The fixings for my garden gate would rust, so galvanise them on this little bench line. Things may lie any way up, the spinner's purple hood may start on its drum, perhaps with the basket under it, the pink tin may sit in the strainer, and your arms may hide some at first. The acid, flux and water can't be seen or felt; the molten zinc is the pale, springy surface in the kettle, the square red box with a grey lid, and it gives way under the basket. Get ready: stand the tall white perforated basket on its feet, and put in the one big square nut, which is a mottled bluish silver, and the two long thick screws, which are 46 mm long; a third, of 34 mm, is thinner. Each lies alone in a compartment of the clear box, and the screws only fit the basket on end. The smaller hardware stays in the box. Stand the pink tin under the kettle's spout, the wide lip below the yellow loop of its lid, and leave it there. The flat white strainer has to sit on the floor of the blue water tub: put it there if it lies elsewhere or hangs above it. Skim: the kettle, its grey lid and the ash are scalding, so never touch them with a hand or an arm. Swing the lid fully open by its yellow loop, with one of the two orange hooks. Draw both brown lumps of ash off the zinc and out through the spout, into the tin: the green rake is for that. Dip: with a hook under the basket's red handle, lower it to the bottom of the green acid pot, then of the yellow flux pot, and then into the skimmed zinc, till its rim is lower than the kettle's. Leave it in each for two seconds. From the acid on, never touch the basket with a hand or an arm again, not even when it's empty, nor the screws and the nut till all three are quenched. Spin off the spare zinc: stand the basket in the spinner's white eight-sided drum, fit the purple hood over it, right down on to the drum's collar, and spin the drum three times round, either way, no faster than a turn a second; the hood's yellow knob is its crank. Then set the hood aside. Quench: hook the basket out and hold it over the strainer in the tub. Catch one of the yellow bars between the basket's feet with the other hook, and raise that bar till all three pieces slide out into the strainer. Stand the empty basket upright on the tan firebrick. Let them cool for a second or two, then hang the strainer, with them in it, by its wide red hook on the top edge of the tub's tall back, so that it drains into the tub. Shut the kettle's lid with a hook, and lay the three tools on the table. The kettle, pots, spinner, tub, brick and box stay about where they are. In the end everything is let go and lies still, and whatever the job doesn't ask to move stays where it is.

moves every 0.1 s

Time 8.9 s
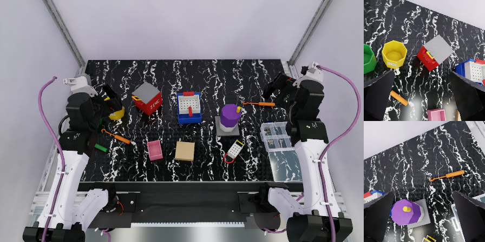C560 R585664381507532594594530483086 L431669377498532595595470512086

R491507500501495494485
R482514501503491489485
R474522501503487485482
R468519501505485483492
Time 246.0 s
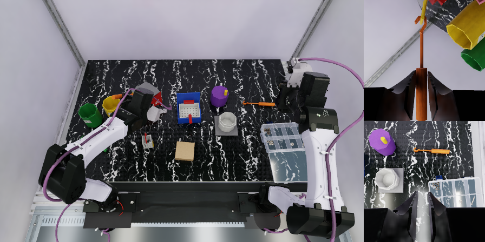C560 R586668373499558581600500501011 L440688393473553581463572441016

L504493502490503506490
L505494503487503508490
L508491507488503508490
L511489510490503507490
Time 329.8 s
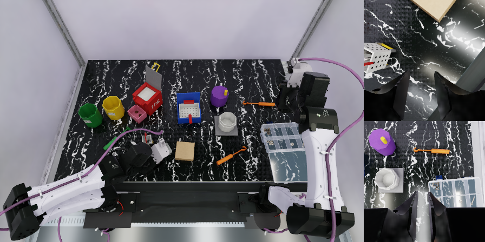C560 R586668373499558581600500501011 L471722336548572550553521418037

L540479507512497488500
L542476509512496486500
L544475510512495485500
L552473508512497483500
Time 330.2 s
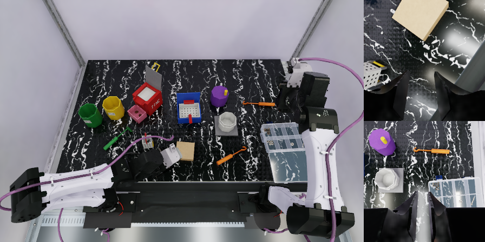C560 R586668373499558581600500501011 L483723334553568551548525416037

L547473507510497484500
L550468509510497480500
L554463509510497477500
L562462507510498475500
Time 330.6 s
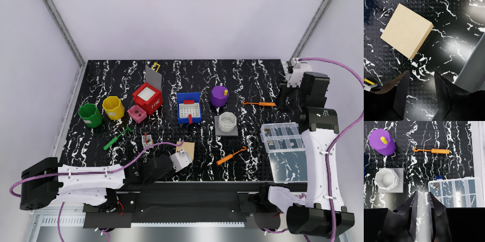C560 R586668373499558581600500501011 L492724333557564551547526416037

L554462507509498477500
L556460510508497474500
L558458512508496471500
L563460511508496470500
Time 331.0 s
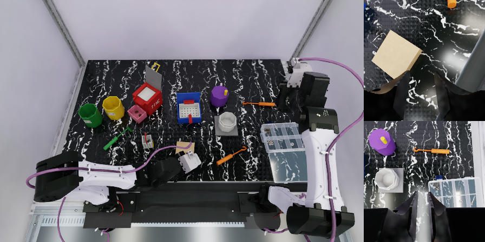C560 R586668373499558581600500501011 L506724333566554552546525415037

L566461509506498469500
L568458509505499467500
L564456509504499467500
L564457509501501466500
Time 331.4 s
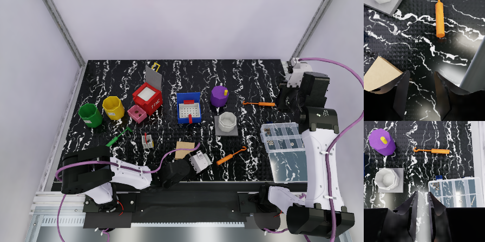C560 R586668373499558581600500501011 L519725334574543552548520415037

L560459509500502467500
L555461509499502468500
L546466509498501473500
L537469510498499477500
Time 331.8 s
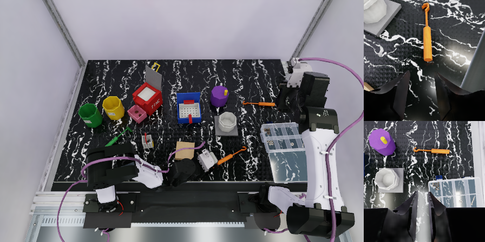C560 R586668373499558581600500501011 L530726335581534549547512413037

L532470509498498480500
L528473509498498483500
L524475508498498485500
L521476508498498486500
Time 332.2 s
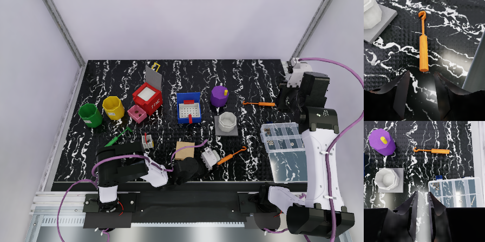C560 R586668373499558581600500501011 L535727337583530547548506412037

L520477508499498486500
L519477507499497487500
L516477506500497488500
L512476506500497489500
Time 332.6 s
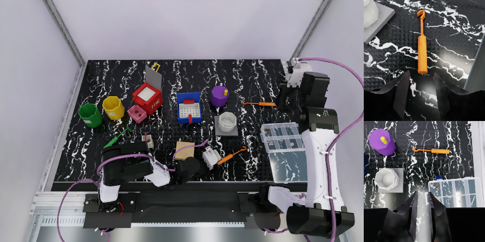C560 R586668373499558581600500501011 L536729337583530547548504412037

L511473506501497489500
L511474506501497489500
L511474505501497490500
L511474506501497490500
L511475506501497490500
L511475506501497490500
L510476505501497490500
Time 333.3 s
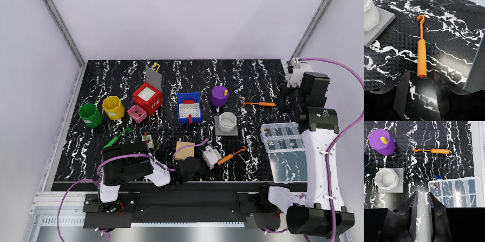C560 R586668373499558581600500501011 L538726337584527547548503412037

L508480504500497492500
L504487503500498495500
L501493502500498498500
L499496501
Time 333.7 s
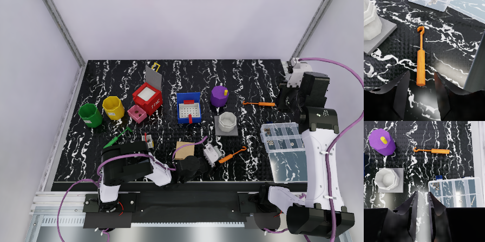C560 R586668373499558581600500501011 L540723338585522548550500413037

L499497500
L499497500
L500498499
hold
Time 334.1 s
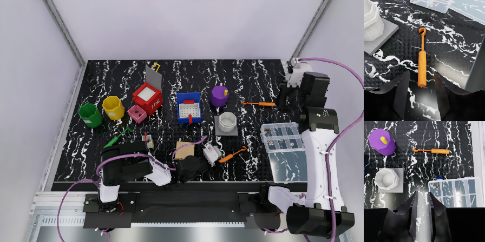C560 R586668373499558581600500501011 L539722339584522549550500414037

hold
hold
L499502500
hold
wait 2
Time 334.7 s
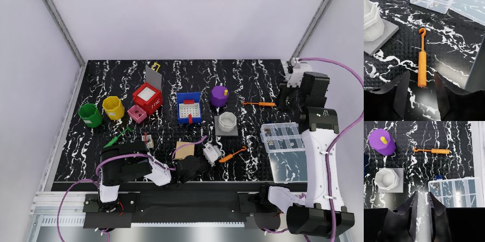C560 R586668373499558581600500501011 L539722339584522549550500414037

L500502499
hold
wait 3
L509507504500500498500
L516513508501501497500
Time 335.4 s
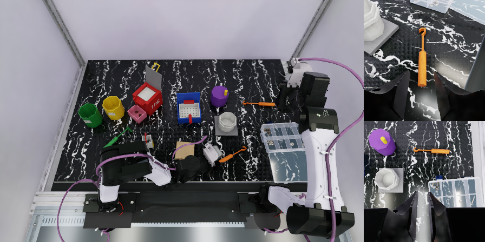C560 R586668373499558581600500501011 L540722339584521549550500414037

L517515508
L514523508
L509522507500501501500
L510518507
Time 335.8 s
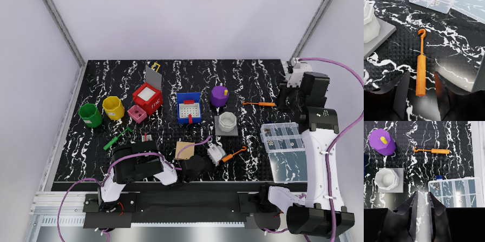C560 R586668373499558581600500501011 L544727341584521550551500414037

L509517506
L507517505
L506517504
L506516504
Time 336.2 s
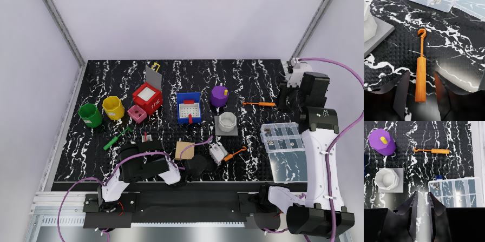C560 R586668373499558581600500501011 L546730342584521550551500414037

L506515504
L504513503
L501512502500501501500
L499512501500500502500
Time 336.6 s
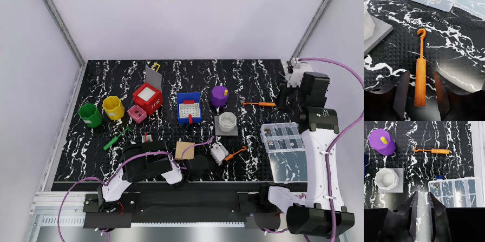C560 R586668373499558581600500501011 L548731343584521550551500414037

L499511501
L499511501
L499511501
L499511501
L499510501
L499507501
L499502501
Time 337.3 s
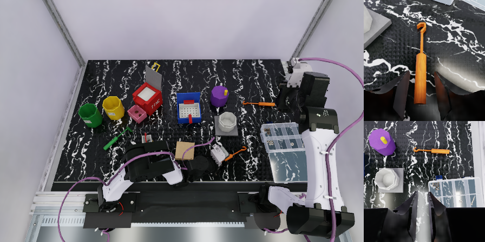C560 R586668373499558581600500501011 L547734343584523550551500414037

L500498501
L500498501
hold
hold
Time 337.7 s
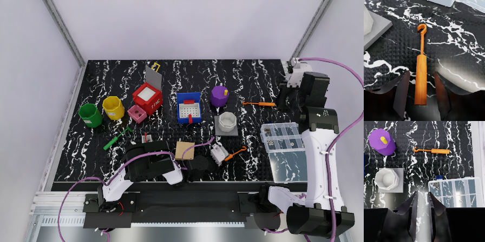C560 R586668373499558581600500501011 L547733343584522550551500414037

hold
hold
hold
L500501500500500500462
L500501500500500500462
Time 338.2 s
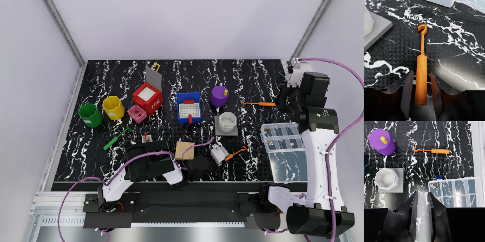C560 R586668373499558581600500501011 L547733343584522550551500414026

L500501500500500500474
L500501500500500500485
L500501500500500500485
L500501500500500500485
L499501500
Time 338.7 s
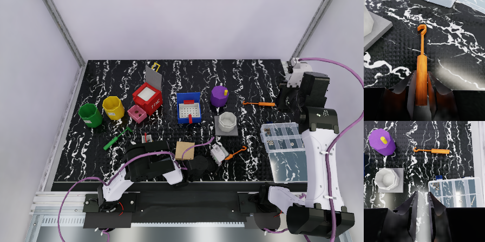C560 R586668373499558581600500501011 L547733343584521550551500414016

L499501500
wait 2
L496494499498500505490
L493487498497500509490
L484472497499504515490
L477459496502507519490
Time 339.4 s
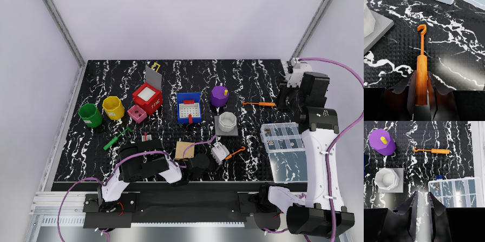C560 R586668373499558581600500501011 L546730343583528549550503413016

L468446495505511521490
L460444492507514523490
L452453491508516526490
L448461492509517527490
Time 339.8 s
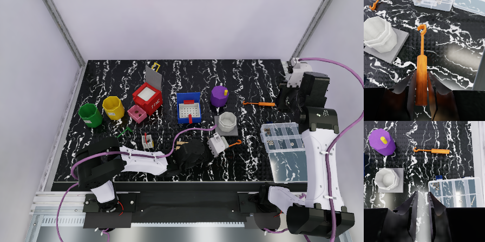C560 R586668373499558581600500501011 L538711343583535544542515410016

L447468494509517528490
L445472494509516528490
L445474493509516528490
L444475492509517527490
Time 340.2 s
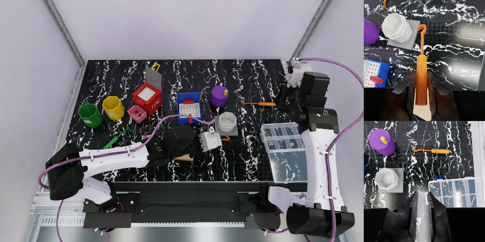C560 R586668373499558581600500501011 L524699345579548538525532409016

L444476492509517527490
L444477492509517526490
L445479491509517526490
L445481490509518526490
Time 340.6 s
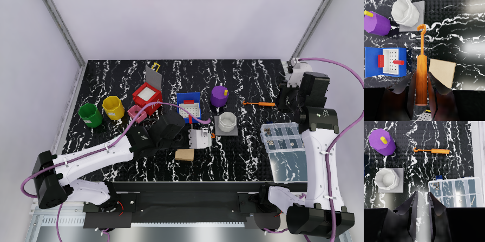C560 R586668373499558581600500501011 L509688346571562534503546411016

L445482490509518525490
L445482490508518525490
L445483490508518524490
L445484490508518524490
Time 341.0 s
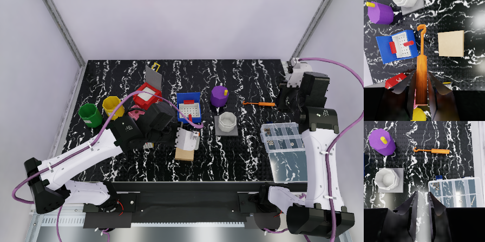C560 R586668373499558581600500501011 L496681347561572532481553417016

L445486490509518524490
L444487491509517525490
L445488491510517525490
L444489493510517525490
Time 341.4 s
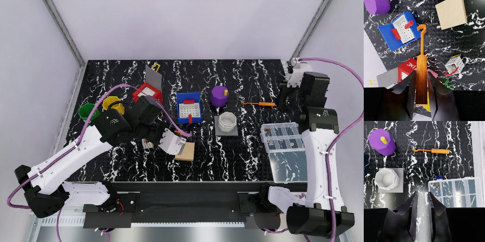C560 R586668373499558581600500501011 L484677347552579531461555426016

L444492494511516525490
L444493495511516525490
L446497497512516525490
L448500499512516525490
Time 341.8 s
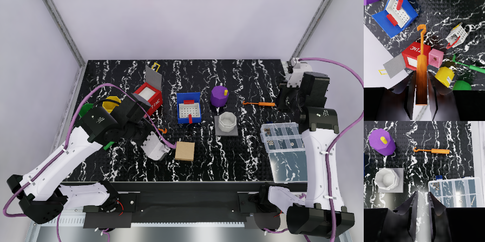C560 R586668373499558581600500501011 L469674349539585535439552440016

L448508498511515524490
L450517495509513524490
L460521492505510520490
L468525492503507516490
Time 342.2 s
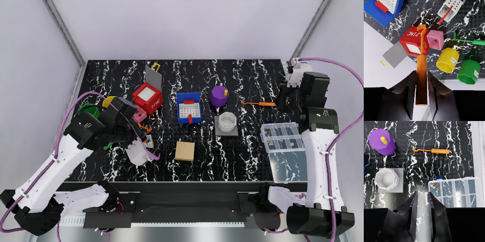C560 R586668373499558581600500501011 L458676350528587541425547453016

L474524495502504512490
L476526496502501510490
L481519497502500507490
L489515496502500505490
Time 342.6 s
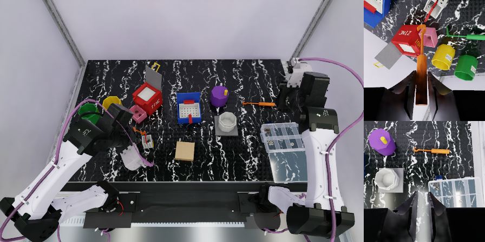C560 R586668373499558581600500501011 L453682349524588542421543455016

L493514494500500504490
L495515492499500504490
L495516491498500504490
L496515490499500503490
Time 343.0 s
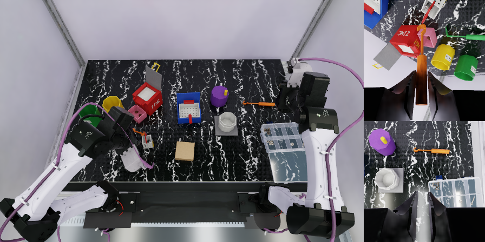C560 R586668373499558581600500501011 L452684349523588543420542456016

L495513490499499503490
L494509492499498502490
L493505494498498502490
L492505495498497502490
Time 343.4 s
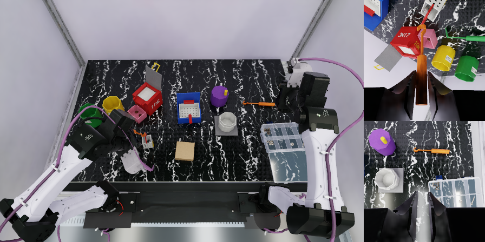C560 R586668373499558581600500501011 L453685348523587543420542458016

L492505494498498502490
L493505494498498502490
L493505494498498502490
L493505494498498502490
L493505494498498502490
L493505494498498502490
L494505494498498502490
L495506495497499502490
L497506497498499502490
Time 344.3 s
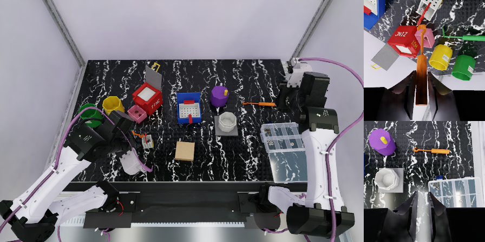C560 R586668373499558581600500501011 L451686347521588543420541456016

L498504498
L500502499
hold
hold
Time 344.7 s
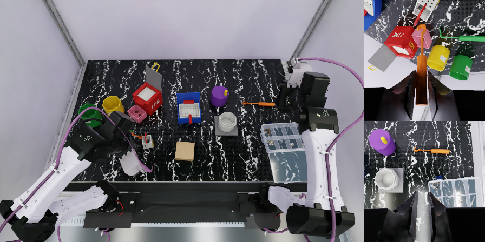C560 R586668373499558581600500501011 L450687346520588542420540455016

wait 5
L502500506498499501490
L504501511497498503490
L505504513496498504490
L506503513496498504490
L505502511497498502490
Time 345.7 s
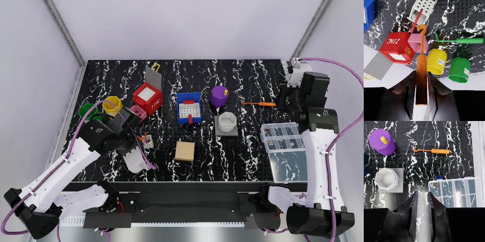C560 R586668373499558581600500501011 L452691349514592536418531452016

L504499510498499501490
L503495508
L503496508499499500490
L504497508499499500490
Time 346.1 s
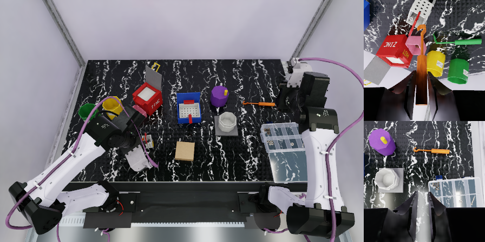C560 R586668373499558581600500501011 L453693350511594533417527451016

L504497508499499500490
L503498505
L502497502500500499490
L501495502
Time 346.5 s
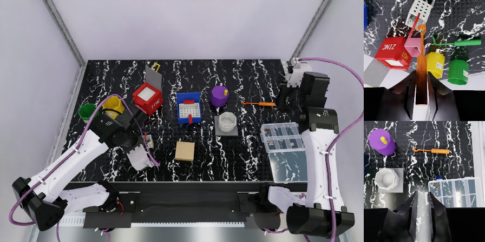C560 R586668373499558581600500501011 L453694350510595531417525450016

L501495502
L501495502
L501495502
L501495502
L501495502
L501495502
L501496502
L500498501
hold
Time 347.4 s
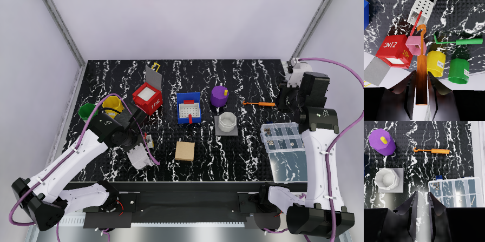C560 R586668373499558581600500501011 L453693351510594532417526450016

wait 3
L505500501501501500490
L507500503501502499490
L508500503
L509500505
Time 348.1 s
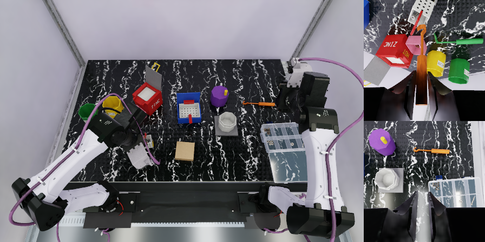C560 R586668373499558581600500501011 L453693351511594532418527450016

L510501505502502499490
L511501505502502499490
L511500505502502498490
L507501503
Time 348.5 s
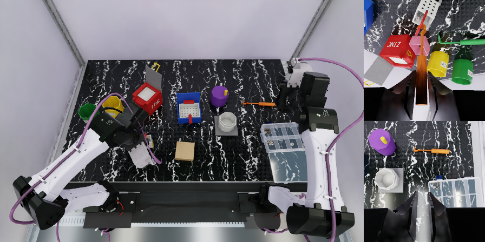C560 R586668373499558581600500501011 L455692353512594533417528451016

L503502502
L502502501
L502502501
L503502500
L503502500
L503502500
L503502500
L503502500
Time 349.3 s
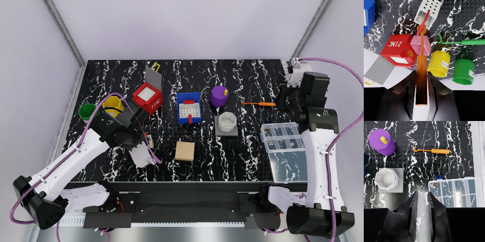C560 R586668373499558581600500501011 L455692353513593534417529451016

L502502500
L501503499
L501503499
L500503499
L500503499
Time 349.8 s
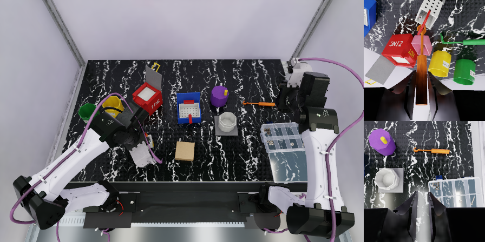C560 R586668373499558581600500501011 L456692353513593534417529452016

L500503499
L500502499
L500502499
hold
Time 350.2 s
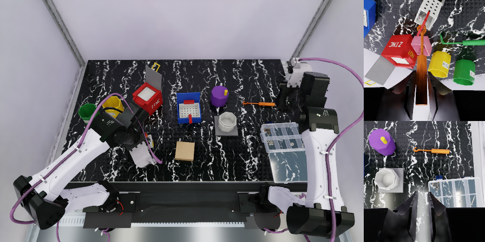C560 R586668373499558581600500501011 L456693353513593534417529452016

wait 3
L499498499
L499495498501500499490
L498494497502500499490
L498492497503500498490
L497491495503500498490
L496491494504500497490
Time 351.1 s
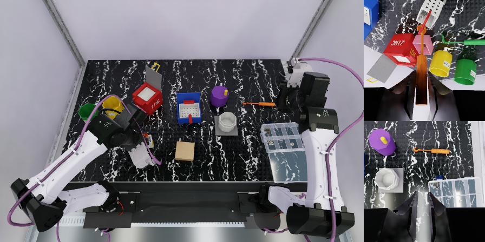C560 R586668373499558581600500501011 L456691353515592536418531453016

L496492494503500498490
L496492495503500498490
L496491496503500498490
L496491496503499498490
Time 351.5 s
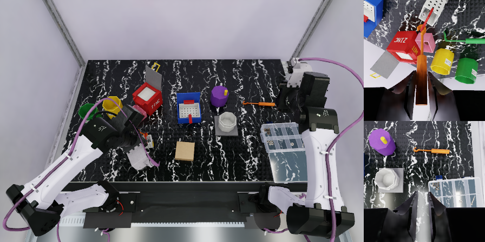C560 R586668373499558581600500501011 L455689351518591539418535455016

L495489496504499497490
L495486496505499496490
L490482498503497497490
L486479499501495499490
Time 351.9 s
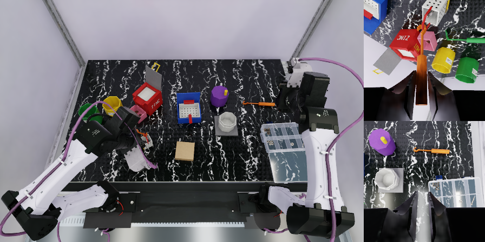C560 R586668373499558581600500501011 L455687350521589541419539456016

L481473504500492499490
L478463509502490498490
L474458515504487497490
L470458517504485497490
